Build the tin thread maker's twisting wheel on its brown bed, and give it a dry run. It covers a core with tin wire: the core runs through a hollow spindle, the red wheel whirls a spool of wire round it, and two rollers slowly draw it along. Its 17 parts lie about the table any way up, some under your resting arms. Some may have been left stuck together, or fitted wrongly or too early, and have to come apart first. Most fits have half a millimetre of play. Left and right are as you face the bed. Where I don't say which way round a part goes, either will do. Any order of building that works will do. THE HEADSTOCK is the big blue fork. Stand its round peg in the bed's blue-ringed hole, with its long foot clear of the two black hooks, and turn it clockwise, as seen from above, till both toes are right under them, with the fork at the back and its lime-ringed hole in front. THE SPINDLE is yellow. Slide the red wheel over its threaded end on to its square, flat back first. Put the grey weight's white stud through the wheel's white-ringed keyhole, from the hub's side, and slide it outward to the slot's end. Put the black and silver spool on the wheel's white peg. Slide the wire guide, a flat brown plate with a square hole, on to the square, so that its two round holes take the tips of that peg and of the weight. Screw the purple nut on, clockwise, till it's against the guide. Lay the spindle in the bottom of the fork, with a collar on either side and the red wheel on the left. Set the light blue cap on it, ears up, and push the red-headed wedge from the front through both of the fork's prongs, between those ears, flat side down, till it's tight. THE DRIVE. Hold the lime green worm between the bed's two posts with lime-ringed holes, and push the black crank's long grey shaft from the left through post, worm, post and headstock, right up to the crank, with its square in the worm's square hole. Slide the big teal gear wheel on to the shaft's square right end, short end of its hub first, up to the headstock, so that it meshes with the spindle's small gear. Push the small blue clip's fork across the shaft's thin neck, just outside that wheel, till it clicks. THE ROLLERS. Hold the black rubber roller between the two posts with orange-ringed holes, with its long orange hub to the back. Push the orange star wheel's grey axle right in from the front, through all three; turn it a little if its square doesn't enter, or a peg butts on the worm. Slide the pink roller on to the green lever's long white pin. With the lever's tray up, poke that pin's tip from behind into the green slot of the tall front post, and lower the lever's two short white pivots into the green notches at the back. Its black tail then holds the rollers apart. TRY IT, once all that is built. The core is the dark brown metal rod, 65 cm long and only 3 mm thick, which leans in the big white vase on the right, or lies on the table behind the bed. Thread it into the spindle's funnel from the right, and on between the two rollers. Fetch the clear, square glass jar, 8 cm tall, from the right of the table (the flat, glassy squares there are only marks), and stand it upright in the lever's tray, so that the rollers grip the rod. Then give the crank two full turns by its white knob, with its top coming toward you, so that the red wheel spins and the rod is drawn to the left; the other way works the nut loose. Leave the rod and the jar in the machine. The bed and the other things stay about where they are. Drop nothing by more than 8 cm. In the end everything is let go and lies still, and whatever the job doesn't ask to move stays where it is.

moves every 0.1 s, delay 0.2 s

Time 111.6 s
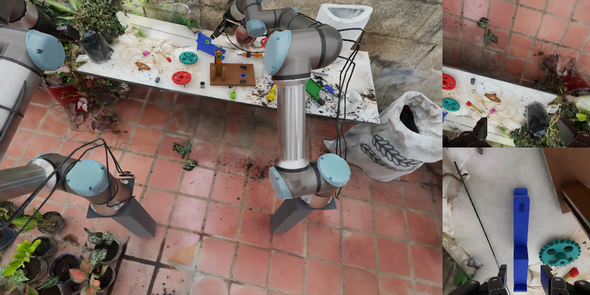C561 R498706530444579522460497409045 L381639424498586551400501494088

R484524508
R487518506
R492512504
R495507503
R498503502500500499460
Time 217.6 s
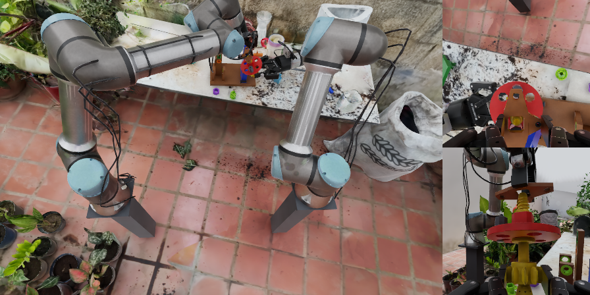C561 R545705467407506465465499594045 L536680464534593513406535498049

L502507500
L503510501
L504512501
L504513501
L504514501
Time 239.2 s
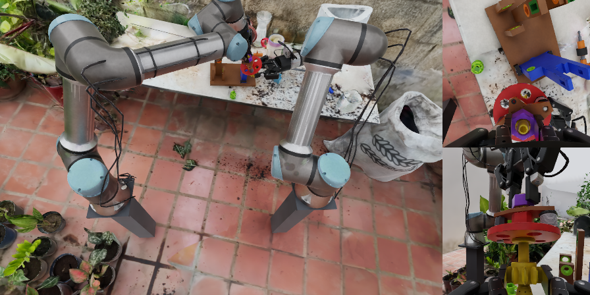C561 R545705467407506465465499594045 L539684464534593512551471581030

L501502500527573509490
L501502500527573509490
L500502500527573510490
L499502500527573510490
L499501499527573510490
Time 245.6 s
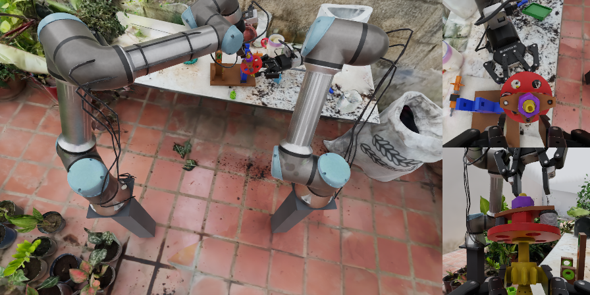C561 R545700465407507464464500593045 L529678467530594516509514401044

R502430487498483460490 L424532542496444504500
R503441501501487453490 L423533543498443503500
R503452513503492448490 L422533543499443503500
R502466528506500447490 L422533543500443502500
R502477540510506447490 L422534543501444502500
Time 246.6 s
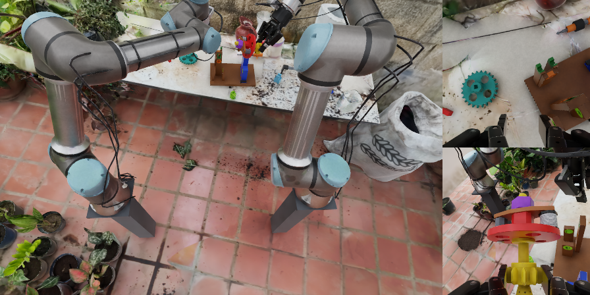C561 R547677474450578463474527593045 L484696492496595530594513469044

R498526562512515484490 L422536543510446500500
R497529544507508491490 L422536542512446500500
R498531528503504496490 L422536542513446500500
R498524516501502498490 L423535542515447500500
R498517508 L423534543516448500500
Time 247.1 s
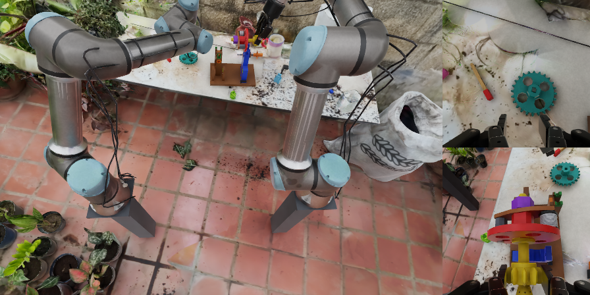C561 R547683491464592483495517598045 L460706505478592532595513527044

R499511503 L442526533513461500500
R499506502 L460518522509473500500
R499504501 L477511513505485500500
R499503500 L489507507502492500500
L494504503501496501500
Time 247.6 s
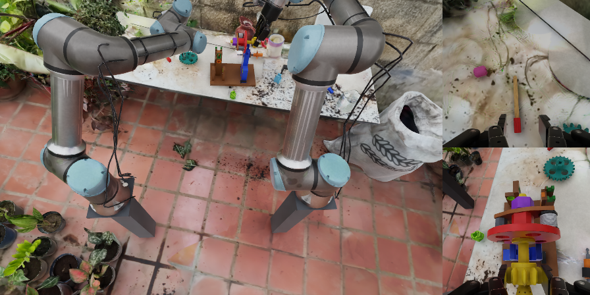C561 R546687493464592483496516599045 L442713514465588532576507565044

L497503502
L499502501
hold
hold
hold
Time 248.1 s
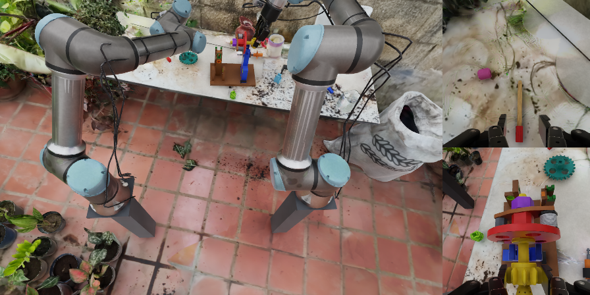C561 R546688493465592483496517599045 L441714515463587531573507568044

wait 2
R499502500
R498506500
R497509500
R496512500
R497512500
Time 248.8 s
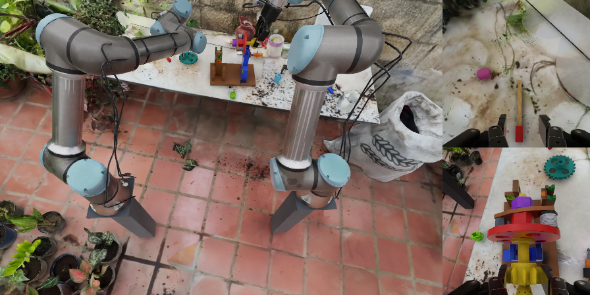C561 R546688493465592483496517599045 L441714515463587531573507568044

R498511500
R498509500
R499507501
R499506501
R499506501
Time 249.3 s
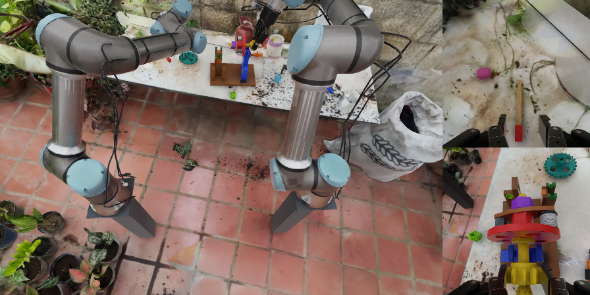C561 R545691493465592483496517599045 L441714515463587531573507568044

R499508500
R499510500
R499512500
R499514500
R499515500
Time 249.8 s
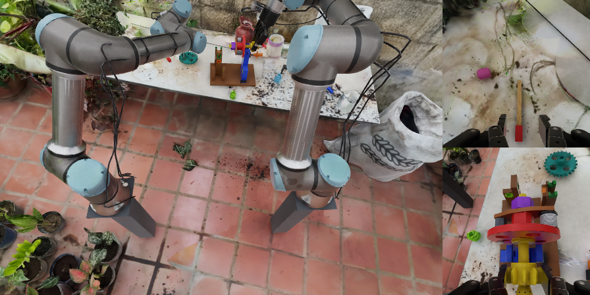C561 R545693493465592483496517599045 L441714515463587531573507568044

R499516500
R499516500
R499517500
R499517500
R499517500
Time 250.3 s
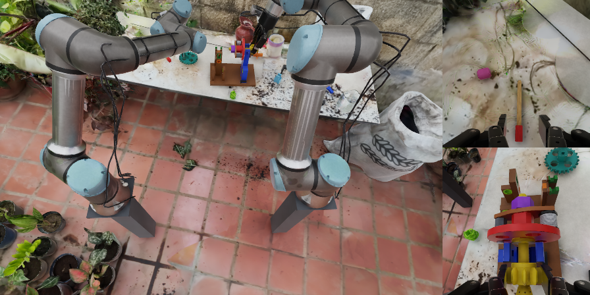C561 R545697493465592483496517599045 L441714515463587531573507568044

R499515500
R499514501
R499511501
R499509501
R499507500
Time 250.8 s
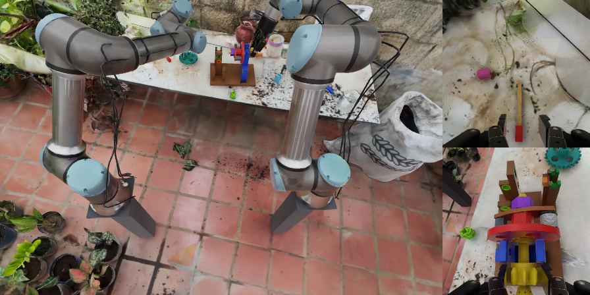C561 R545702493465592483496517599045 L441714515463587531573507568044

R499506500
R499506500
R499507500
R499507500
R500508500
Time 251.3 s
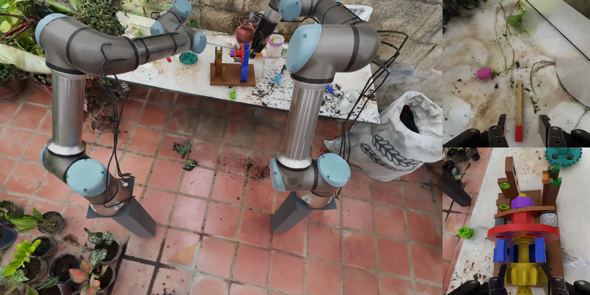C561 R545703493465592483496517599045 L441714515463587531573507568044

R500507500
R500507500
R500505500
R500504500
R500503501
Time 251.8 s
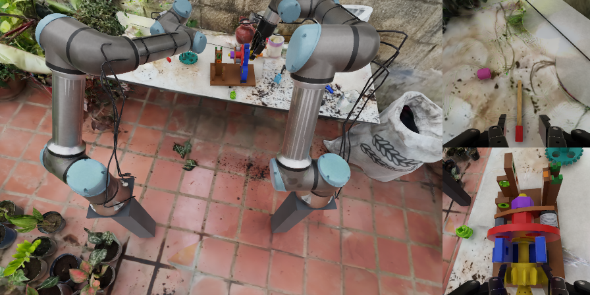C561 R545705493465592483496517599045 L441714515463587531573507568044

R500502501
hold
hold
hold
hold
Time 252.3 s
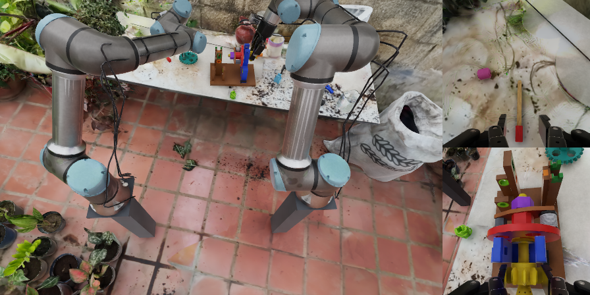C561 R545706493464592483496517599045 L441714515463587531573507568044

R500500500499500500514
R500500500499500500514
R500500500499500500514
R500500499500500500514
R500500499500500500513
hold
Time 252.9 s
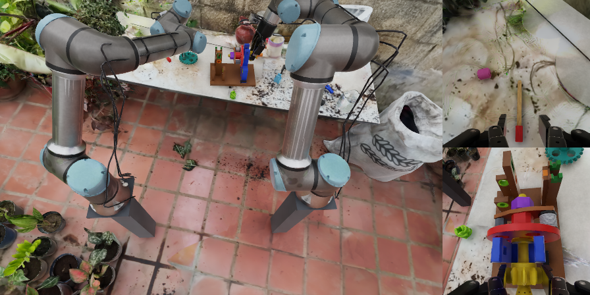C561 R545706493464592482496517598059 L441714515463587531573507568044

hold
hold
R500498500
R500498500
hold
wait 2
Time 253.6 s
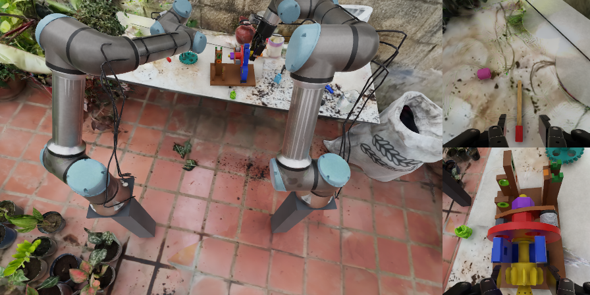C561 R545706493464592483496517598059 L441714515463587531573507568044

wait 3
R503493502
R506486503
R515475504500503498487
R524465505500505496487
R542480497501517489487
R557497489502527482490
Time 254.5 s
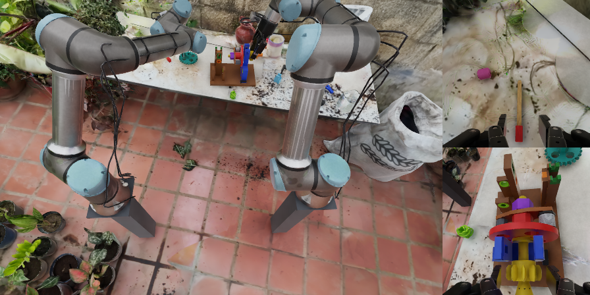C561 R547702494465592483497517598059 L441714515463587531573507568044

R570515481502536476500
R578527476503542472500
R582534473503545470500
R584536472504547469500
R564528478503536477500
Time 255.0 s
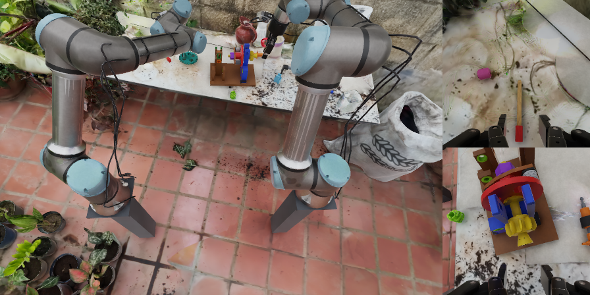C561 R565704490482598493532512594045 L441714515463587531573507568044

R544519485502525484500
R525510491502514491500
R513505496501507495500
R506502498501504498500
R503501499
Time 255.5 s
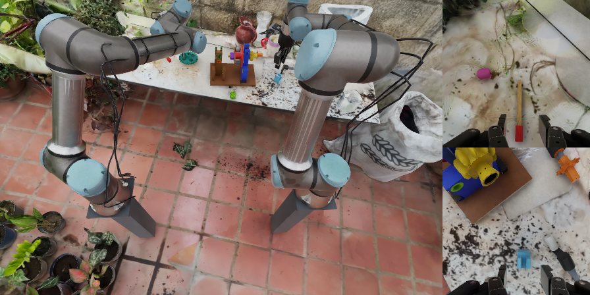C561 R580711484501600499560501580045 L441714515463587531573507568044

hold
hold
hold
hold
hold
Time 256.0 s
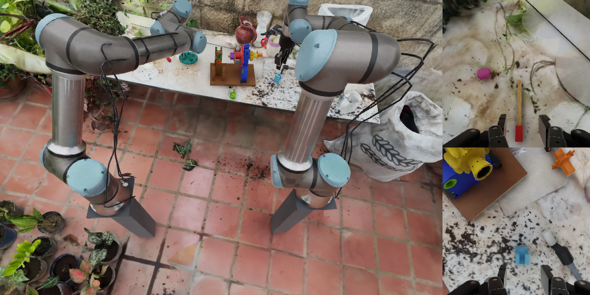C561 R581711484502600499561500579045 L441714515463587531573507568044

R500511501499499500500
R500522501
R501532501498499500500
R501539500
R501539499
R501538499
R501531499
R501525499
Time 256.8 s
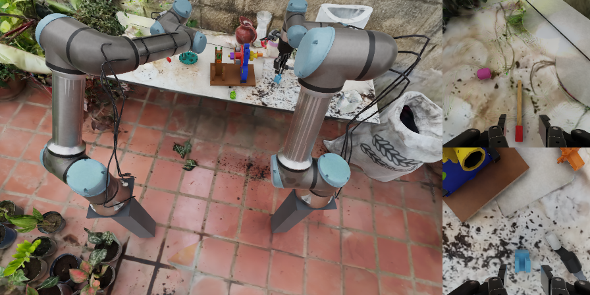C561 R582720484502600498561501579045 L441714515463587531573507568044

R501517499
R500512499
R500507499499500500460
R500505500499500500460
R500504500499500500460
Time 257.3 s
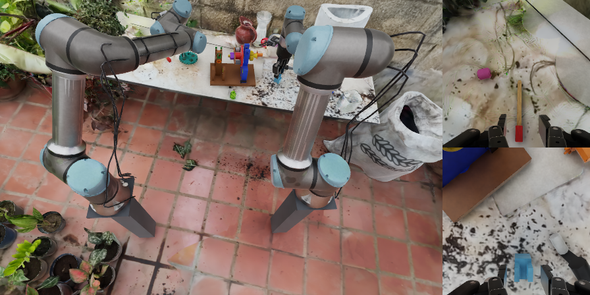C561 R582725484501600498561501579045 L441714515463587531573507568044

R500503500
R500502500500500500468
R500501500500500500476
R500501499500500500476
R500501499500500500476
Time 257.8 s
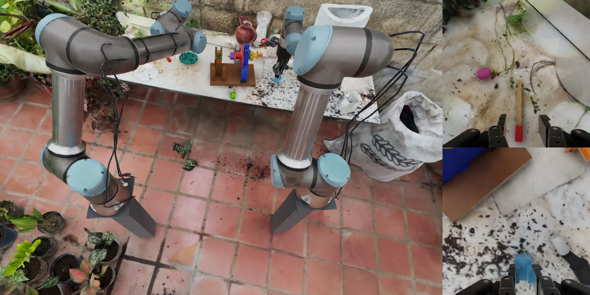C561 R582726484501600497561501579024 L441714515463587531573507568044

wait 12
R500489499
R500476499
R498456500
R496437502
R491424503501503500490
R487416503501506500490
R481413504501511500490
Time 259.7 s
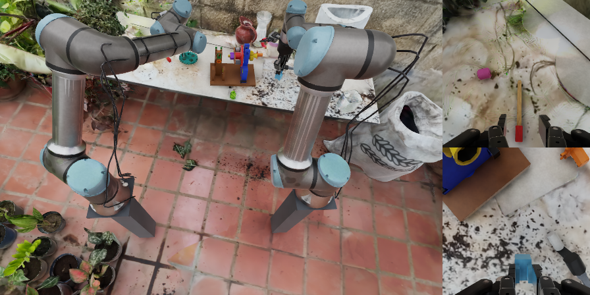C561 R581716484501600497561502579024 L441714515463587531573507568044

R477411505501516500490
R470412506501520500490
R465414507501523501490
R456419509501527501490
R449424511501530501490
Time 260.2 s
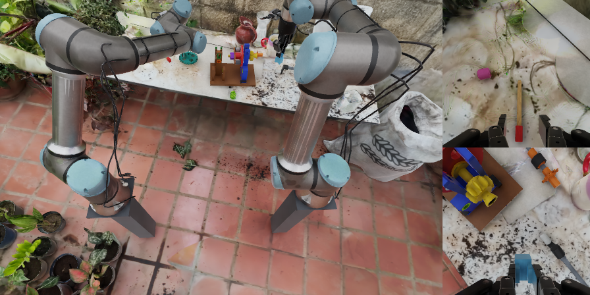C561 R575691486501600497572501569024 L441714515463587531573507568044

R438436513501535501490
R430449515501539502490
R424470516500544502490
R421489516500548502490
R433510513500540502490
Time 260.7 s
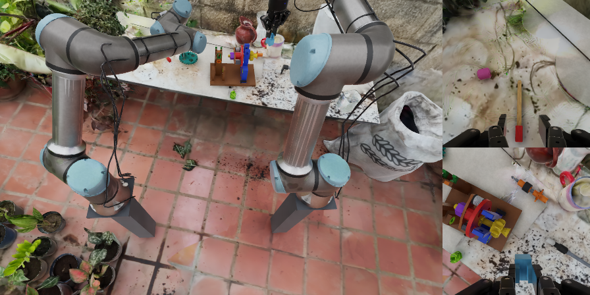C561 R558671490499600498592502540024 L441714515463587531573507568044

R446525510500531502490
R464531506500519501490
R478532504500511501490
R488525501500506500490
R493516500
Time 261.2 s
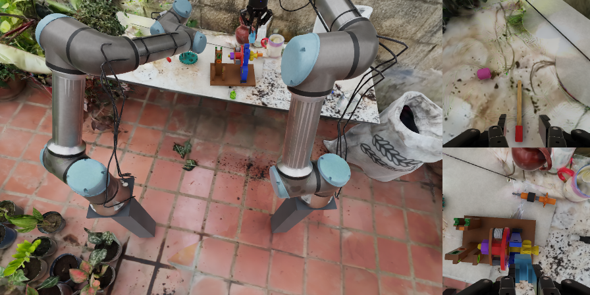C561 R541675494497600499600503507024 L441714515463587531573507568044

R496509500
R498504500
R499502500
hold
hold
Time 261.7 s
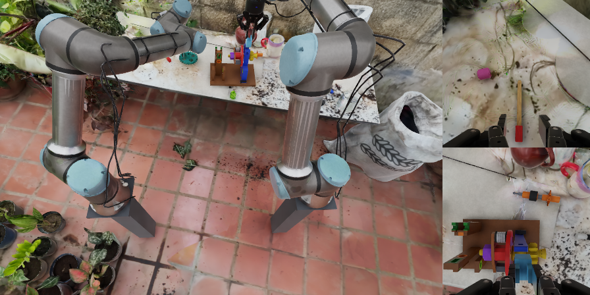C561 R540679494497600499600503504024 L441714515463587531573507568044

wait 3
R499502500
R498504500
R498505500
R498506500
R499506500
R500506500
R500508500
R500509500
